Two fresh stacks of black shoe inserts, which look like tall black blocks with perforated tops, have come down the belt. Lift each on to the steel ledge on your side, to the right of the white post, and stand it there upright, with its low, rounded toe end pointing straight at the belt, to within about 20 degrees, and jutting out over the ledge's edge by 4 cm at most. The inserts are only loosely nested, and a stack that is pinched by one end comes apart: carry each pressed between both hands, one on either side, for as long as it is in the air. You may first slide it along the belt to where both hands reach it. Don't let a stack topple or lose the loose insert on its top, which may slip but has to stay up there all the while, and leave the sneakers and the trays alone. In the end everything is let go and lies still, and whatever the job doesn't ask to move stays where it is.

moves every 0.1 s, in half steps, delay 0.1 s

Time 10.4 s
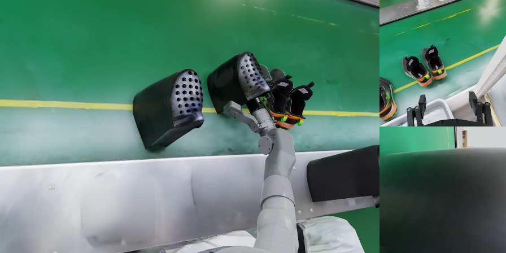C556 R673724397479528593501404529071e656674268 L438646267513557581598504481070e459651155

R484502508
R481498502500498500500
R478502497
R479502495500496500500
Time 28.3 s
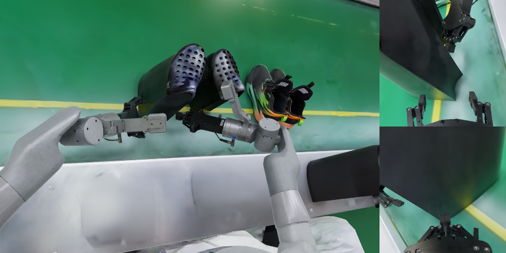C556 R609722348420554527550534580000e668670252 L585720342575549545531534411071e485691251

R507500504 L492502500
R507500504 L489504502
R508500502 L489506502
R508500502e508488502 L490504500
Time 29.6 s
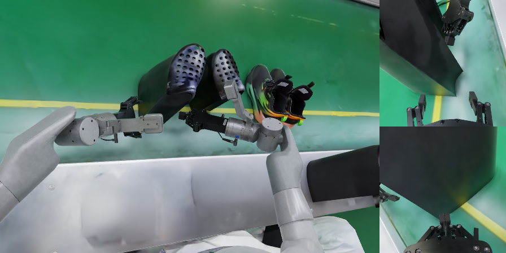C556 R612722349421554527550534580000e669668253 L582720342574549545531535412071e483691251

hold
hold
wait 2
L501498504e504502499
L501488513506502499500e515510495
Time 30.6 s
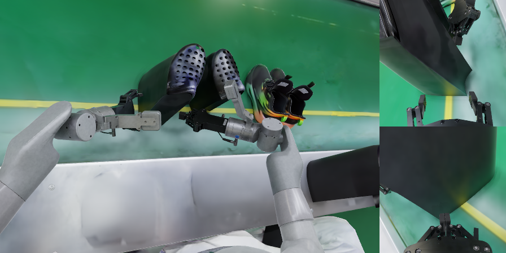C556 R612722349421555527550533580000e669668253 L580718346575545548528543414071e489694248

L472534512503502505500e556524472
L473544502501502506500e552520473
L476544496497502505500e540514479
L487530493495500503500e526508486
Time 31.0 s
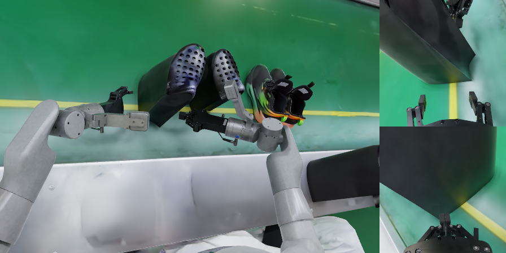C556 R612722349421555527550533580000e669668253 L574726348574548547523547415071e499699243

L497512497e512504495
L505502497
L504496499
L504496499
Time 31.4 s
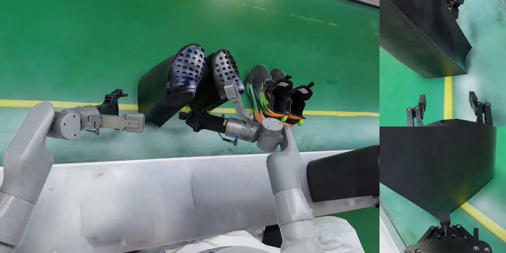C556 R612722349421555527550533580000e669668253 L573728348573549547524546415071e501700242

L504498499
L504498499
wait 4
R501506504506510501500 L504500507
R502514511512520501500 L507502514500502498500
R501524506514522501500 L511502523e485484529
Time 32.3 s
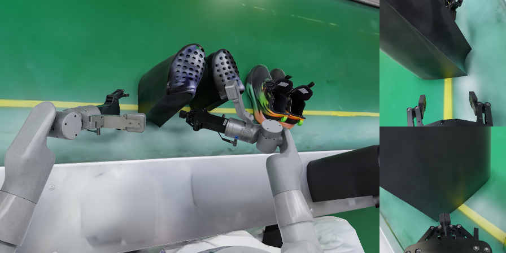C556 R612722351422553533554531578000e670668251 L574728348574549547524546415071e501699243

R496524507514520503500 L514504526e479480534
R492524508512520503500 L510508525502500500500
R491522510512518503500 L513506524
R491516504509512504500 L515502516
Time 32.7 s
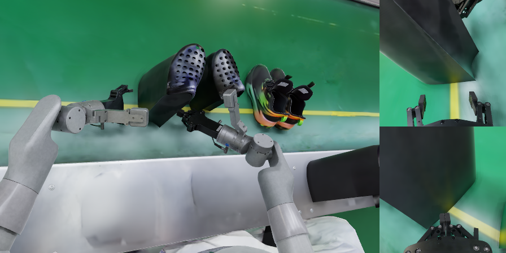C556 R612727354429547551566522571000e669672244 L577729353574547547524547415071e500696249

R490516506509514504500 L517500516e489480528
R489516510512516503500 L520504519500502498500e488476532
R488516505508512502500 L508508518
R488514505510514502500 L513504515
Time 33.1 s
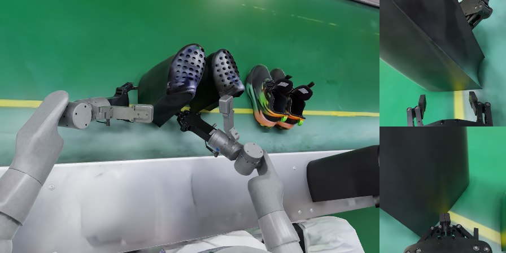C556 R611730356433543560572519567000e667676240 L581729356575546546524547415071e500693253

R487512511514520503500 L521500515500500498500
R487514503507512504500 L516500512e495484521
R486506497 L511498505e486486517
R488500497 L503502503
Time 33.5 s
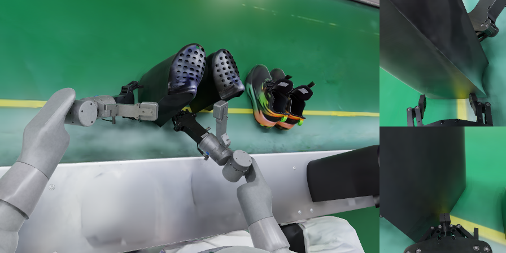C556 R609732357438538569578516561000e665680237 L585729358576545546524546415071e502690256

R485500501500492500500 L504500499
R485502503500486502500 L505496497502500499500
R487498509500484502500 L505494497
R486498509500482500500 L503498497e481492510
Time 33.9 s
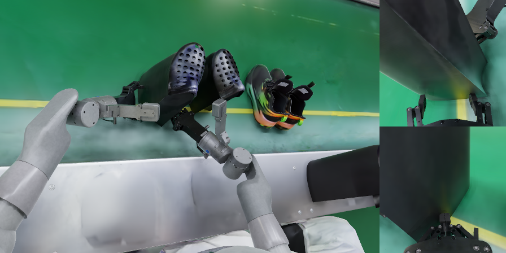C556 R607732358434538565574516565000e664680240 L585730358576545547524547415071e500690257

R486498509500480500500 L501498496e477488511
R486498507500480502500
R486498507501484502500 L502494499
R485496505501488502500 L504494499
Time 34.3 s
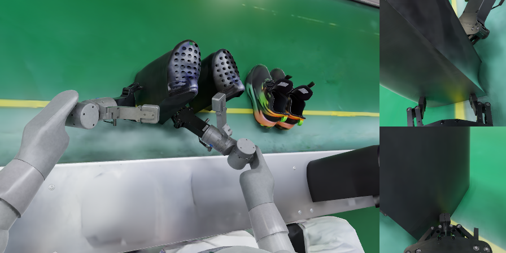C556 R606732359426538555564516575000e663680247 L586730357576545547524547415071e497689258

R480496499500492502500 L509490496500502498500
R477496494500494502500 L516488494500504498500e491490510
R478496491501494504500 L515488489e486490509
R479496487501494504500 L513488487
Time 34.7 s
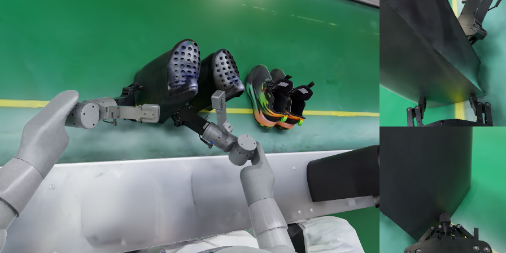C556 R606732360425538554562516577000e662680249 L586730357576545547525546415071e496688258

R478496480499492504500 L513490480502500499500
R479496474499492504500 L514490475
R481496469500490502500 L514492468501498496500
R479496466500488502500 L513490464501496496500
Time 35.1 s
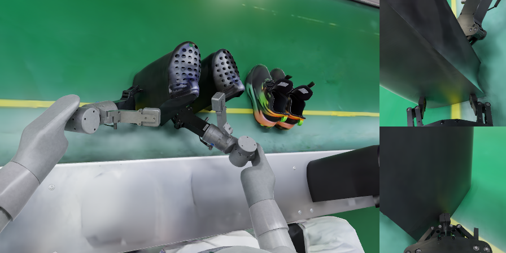C556 R605732358423538552561516578000e663680248 L585729354575546548526547416071e494689256

R480496473499490504500 L513490470e478506489
R480496473501490504500 L513490472500498498500e478502491
R479496468501490504500 L512490468502498499500
R480496464500490502500 L513490464503498497500
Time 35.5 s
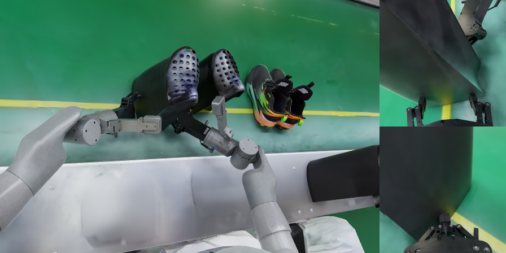C556 R605732354421538549557516580000e664679246 L585730349573546551530547417071e490691253

R482496473500492502500 L512490474
R482496473499490504500 L512490474500500498500
R481496469499488504500 L511490470500496498500
R482496465499488504500 L513490464500496498500
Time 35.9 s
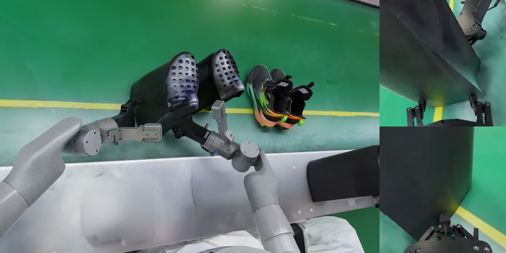C556 R605732350419538546554516583000e665678245 L585729345571545554532547418071e488694249

R481496475499492504500 L512490476
R481496475499492504500 L512490476503500497500
R480496471500490502500 L511490472503498497500
R482496471500490502500 L511490472500498498500e488504489
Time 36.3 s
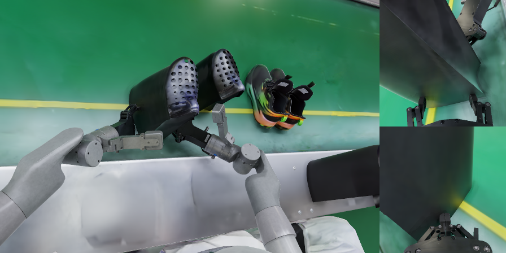C556 R605732346418538543551516584000e666677244 L585729341569545556535547419071e486696245

R482496471501492504500 L510490474500498498500e490502491
R482496471501492504500 L510490474500498498500
R483498477500492502500 L511490482
R482498481500494502500 L512490486
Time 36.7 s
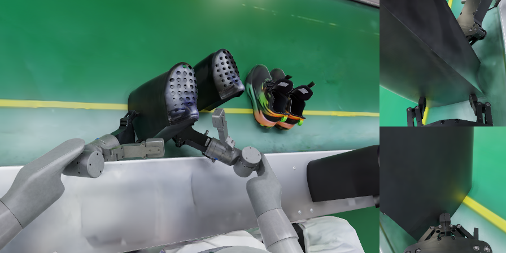C556 R604732343417538540549516586000e667676242 L585729337567546558538547420071e485697242

R482498481499494504500 L510490486503500497500
R489498487500496502500 L506494491502500499500
R493498494 L503498497500500500500
R495498497 L500498498
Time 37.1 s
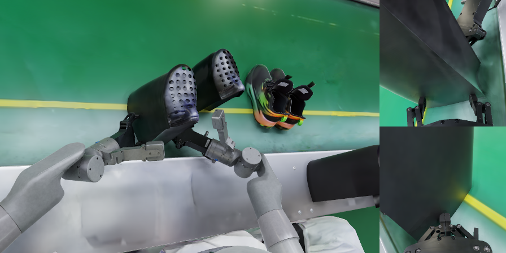C556 R604732342416538539548516586000e668675242 L585729335567545559539547421071e484697241

R498498500500500502500 L496500499
R502498500 L494500499
R503498503 L492502500500498500500
R507500504 L488504499
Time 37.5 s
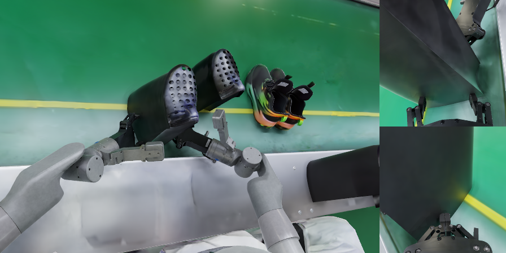C556 R605732342416537539547516587000e668675242 L585729335567545559538547421071e484697240

R507498506500502498500 L488504499
R510488511 L481492502
R517480514 L475480502
R514484512 L481486504
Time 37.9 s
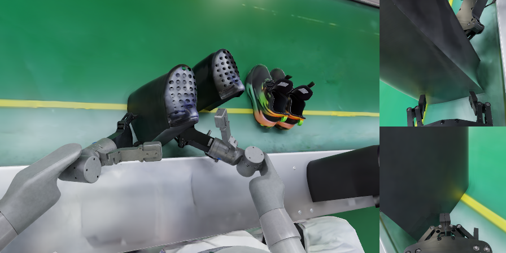C556 R607730343416538539548516586000e668674243 L582728334567545559539547421071e482697240

R506494508 L490494506
R500498502 L495500503
L496500501
L496500501
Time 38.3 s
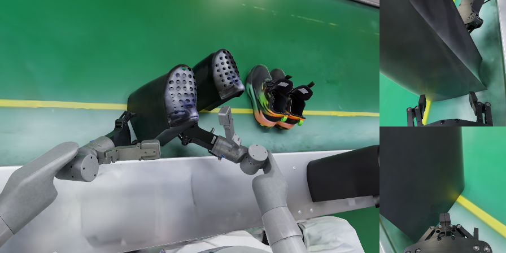C556 R608729344416538540548515586000e668674244 L581727335567545559539547421071e481697240

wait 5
R494504507500498500500 L502504511500502502500
R489506512502496500500 L506508520500504502500
R484508517502494499500 L505508524500506500500
R483508519502492499500 L503510521
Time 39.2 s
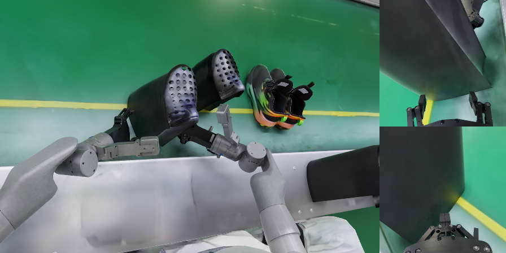C556 R606730345416538538546515587000e667675246 L581728337567546558537547420071e482696242

R483506519502492499500 L503510523500504502500
R483506519503492497500 L509508523500506502500
R484502506500492498500 L517500514
R484498498 L522494503500504498500
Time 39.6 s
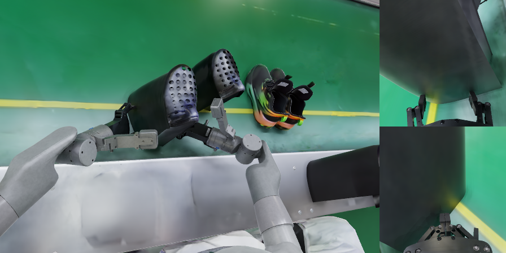C556 R603731349414539533541513590000e664677251 L582730342569546556534547419071e483694246

R486502490500496502500 L524490495
R481502485499494504500 L522488493501504496500
R482498488499494504500 L520484493501504494500
R482492488499494504500 L520480494503504495500
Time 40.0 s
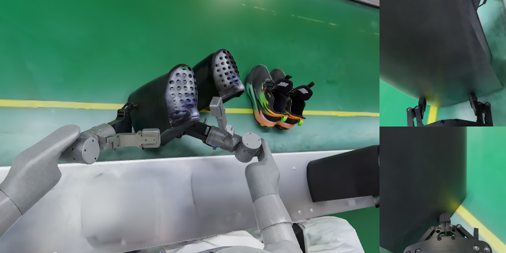C556 R603731349414539533541513590000e663677251 L583730342569546555534547418071e484694247

R482484489 L519472496503504495500
R482474489 L517462496
R482466489e517480496 L518454494
R482462488e519478496 L518450494
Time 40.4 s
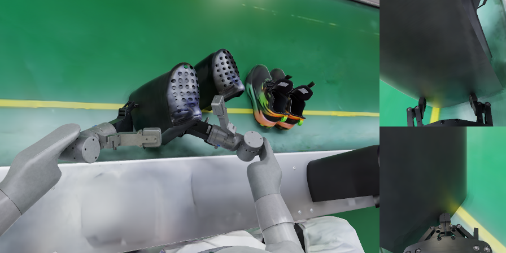C556 R603727349414538533541514590000e665676251 L583726342570546555534547419071e484694247

R482464488 L516450494
R482462488 L516450494
R484466488 L516456494
R484472488 L518460494
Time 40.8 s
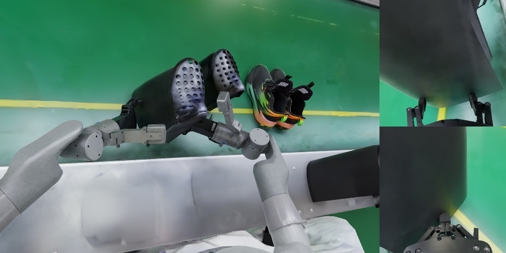C556 R603722349414539533541514590000e667672251 L583720342570546555534547418071e483693248

R482484489 L516472494
R482492489 L515480495
R482496488 L516484494
R484496488 L516484494
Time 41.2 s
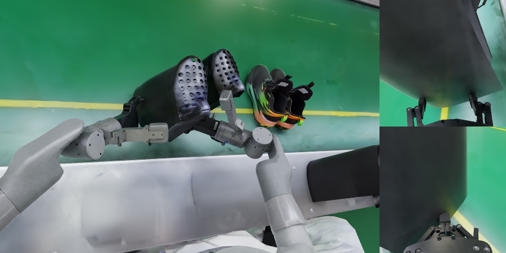C556 R603719349414539533541514590000e668671250 L583718342570545555534547419071e483693248

R484496488 L516484494
R482496489 L516484494
R482496489 L516486494
R484496488 L515486495
R482496488 L518486494
R481496485 L522486493
R486496480 L525486490
R490496475501496502500 L528486484
R495496470501498502500 L532486477
R498498465 L536484472503506497500
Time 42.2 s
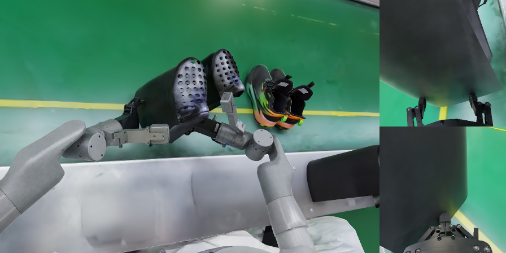C556 R604719347415539535542513590000e670670248 L584718341569546555534547419071e483693248

R501500461 L538484470503508497500
R501498463499496504500 L540482471501506496500
R500498465 L538482470501506496500
R500498465500498502500 L538482470503506497500
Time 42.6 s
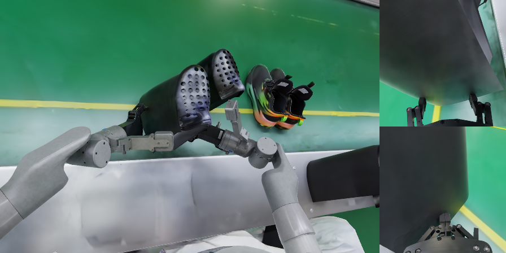C556 R607719342415538535543513589000e673666244 L587718337570547554532547418071e483694247

R503500464 L539482468503506495500
R503500462 L541484467503506495500
R500500465500498502500 L538482472503506497500
R500498467 L536482472501506496500
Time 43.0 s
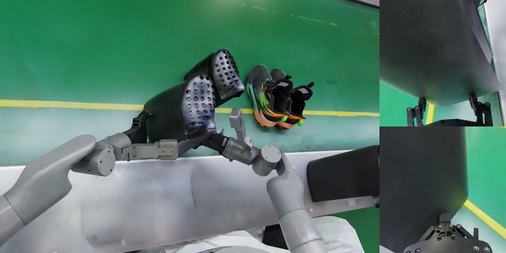C556 R610719338415539537544513589000e675663240 L590719333571546553531547418071e484695246

R501498463 L538482470501506494500
R503498462499496504500 L539482468503506495500
R500498465 L536482472503506497500e505500503
R500500467500498502500 L536482472501506496500e505498505
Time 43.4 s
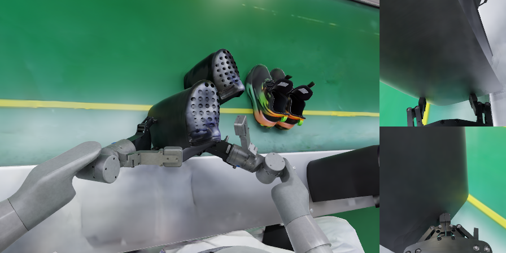C556 R614719334416538538545513588000e678658237 L594719329571546552530547417071e485695245

R502498466 L536480470503506495500
R503498462 L537482468503508495500
R500500465 L536484470501506496500
R500498467500498502500 L536482472501506496500
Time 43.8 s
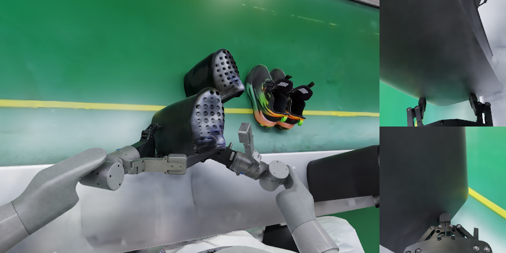C556 R617719330416538539546513588000e679654235 L597719325572546551529547417071e485696245

R502496466 L536480470503506495500
R503498462 L537482466503506495500
R502500466 L536484470501506494500
R502498466500498502500 L536482470501506496500
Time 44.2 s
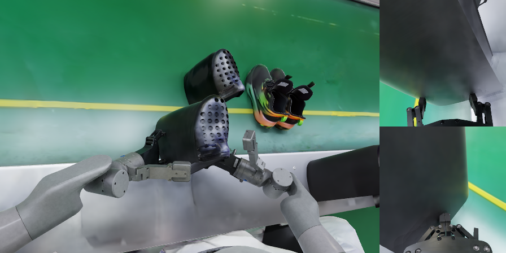C556 R620719326417538540548513587000e681649232 L600719321573546550528547416071e486696244

R502496466 L536482470503506497500
R503498462 L537482466503506495500
R500498465 L534482469501506494500
R500498467500498502500 L534482469501506494500
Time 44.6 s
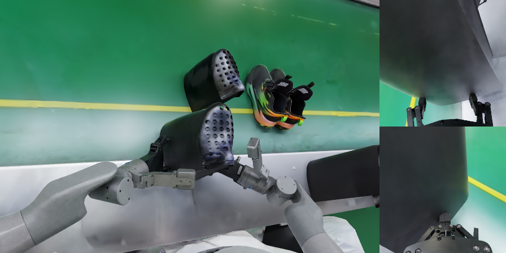C556 R624719321417538541549512586000e681648228 L603719317574546549527547416071e488697243

R502498466 L536480470501506496500
R503498464 L537482466501506496500e511500505
R500496467 L534480469503506495500
R500496467501496504500 L534480471503506495500
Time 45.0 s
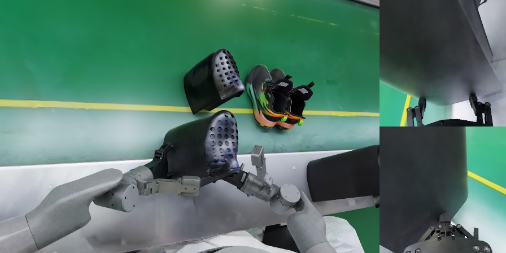C556 R627719317418539543550512585000e681648222 L607719312574547548526547415071e489698243

R500496467 L534480469501506494500
R503498464500498502500 L537482468501506494500
R502496467 L536480470503506495500
R500496467 L534480469503506497500
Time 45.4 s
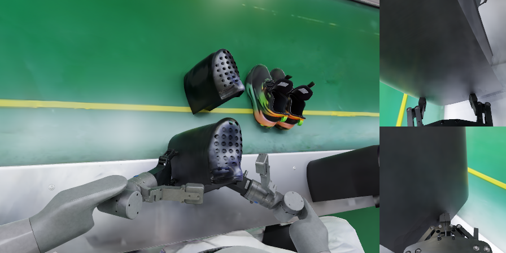C556 R631719312419538544552512585000e680648217 L610719308575546547524547415071e490698242

R500498467 L535480467501506496500
R502498466501496502500 L537480466501506494500
R502496467 L535478467501506494500
R502498467500498502500 L535480467501506494500
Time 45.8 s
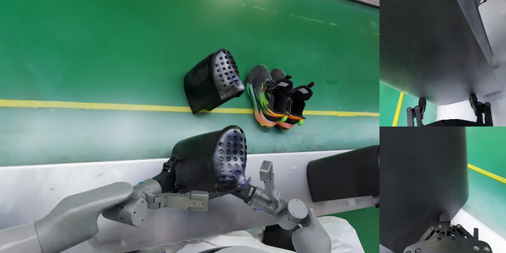C556 R634719308419538545552512584000e679648213 L613719304575547546523547415071e492699242

R502498467 L537480468501506494500
R502498466 L537482466501506494500e513500505
R499498469 L532480471503504495500e511498507
R499502469501496502500 L532482469503506495500
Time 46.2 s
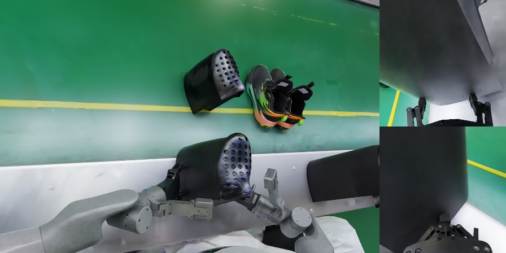C556 R637720303420538546554512584000e678648208 L616719300576547545522547415071e493699241

R501504469 L535484467501506494500
R504506468500498502500 L537484468501506494500
R504506468 L537488468501506494500
R502508466 L537490468501506494500
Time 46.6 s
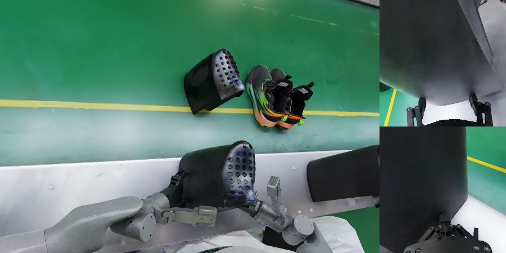C556 R641721299421538548555512583000e677648205 L620720296577547544521547414071e495699241

R496506472 L531488473501506494500
R495506476 L528488476501504494500
R496508474499496504500 L529490474501504494500
R495508476 L528488476501504494500
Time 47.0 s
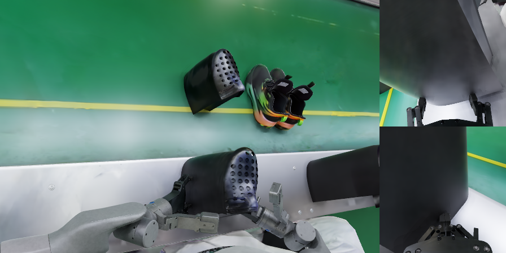C556 R643723295421538548555512582000e676649204 L622722292577547544520547414071e496700240

R493506480 L525486481501506494500
R489506485 L522488487501504494500
R486510488e504494507 L519492488501504494500
R484510490e506492510 L517492490e504498507
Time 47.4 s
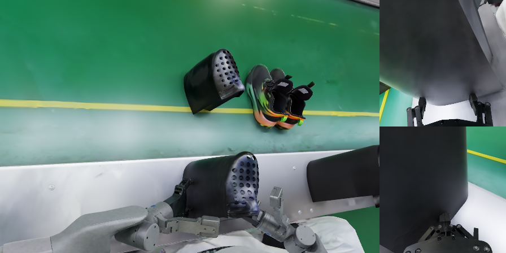C556 R644724294421537549556512582000e676649203 L623723291578546543520547414071e497700239

R483512486498494501500 L515496489e502496507
R485508486498496500500 L509500490500502500500
R491508487 L504504493
R498506491498498500500 L499506494500502502500
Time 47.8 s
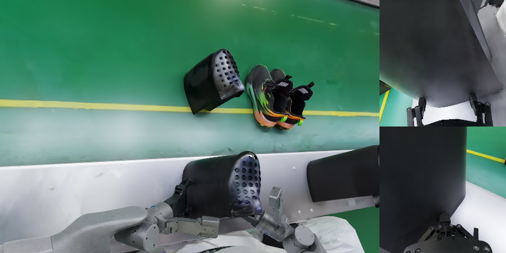C556 R645725295422537550557511582000e676649204 L624723291578545544521547414071e497700240

R506506493 L493508496
R513500497 L487502495
R519492505496498499500 L484494496
R526484512492498498500 L482482496
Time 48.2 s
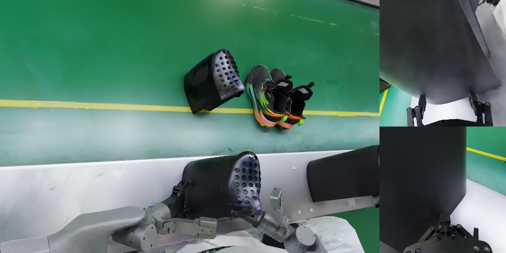C556 R646725294421538548556512582000e677648205 L622724291578546543519547414071e495700240

R529480515488496497500 L478478497
R530476522481492495500 L476474496
R529474525476490496500 L476472496
R522470530472488495500 L482468498
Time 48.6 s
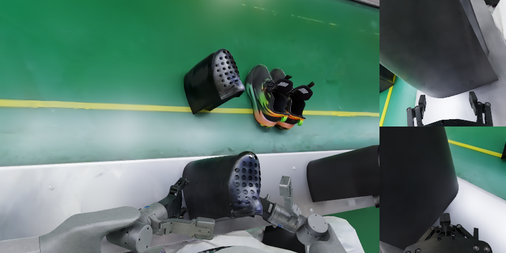C556 R651720298420544540553521582000e679645211 L618719290578546543519547414071e491699240

R515472530468486494500 L488466499
R506482520482490496500 L494480501
R502496507 L498494500
R503504495
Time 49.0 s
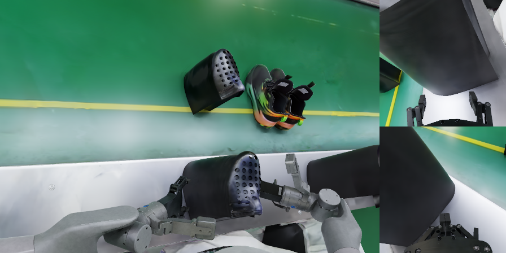C556 R653716303418551527548532582000e682640221 L615714290578546543519547414071e489699241

R503502497
R503502497
R503502497
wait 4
R499500504500502500500e500502500
R500500516501506502500e500504502
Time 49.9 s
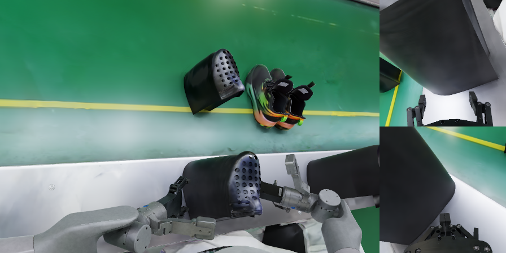C556 R654716302419551527548533582000e682640221 L615714290578546543519547414071e489699241

R497498536503512503500e501508506
R497496555503518505500e500512510
R497494571503524505500e499514512
R500494584505528505500e498518516
